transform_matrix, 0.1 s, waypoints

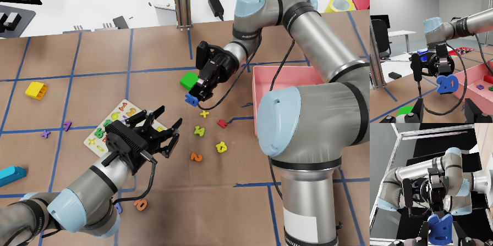R 510 -22 252, -76 62 18, -17 7 -98, 30. L 452 39 264, 75 -62 -25, -64 -76 -3, 53. Camera 186 -21 808, 41 4 -91, -4 -100 -6
right matrix: 0.626 -0.168 -0.762 0.510 0.779 0.072 0.623 -0.022 -0.050 -0.983 0.176 0.252; gripper: 0.030
left matrix: 0.166 -0.645 0.746 0.452 -0.183 -0.764 -0.619 0.039 0.969 -0.034 -0.245 0.264; gripper: 0.053

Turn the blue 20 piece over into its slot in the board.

right matrix: 0.630 -0.178 -0.756 0.500 0.776 0.099 0.623 -0.008 -0.036 -0.979 0.201 0.256; gripper: 0.000
left matrix: 0.155 -0.640 0.753 0.458 -0.134 -0.768 -0.626 0.026 0.979 -0.004 -0.205 0.268; gripper: 0.054
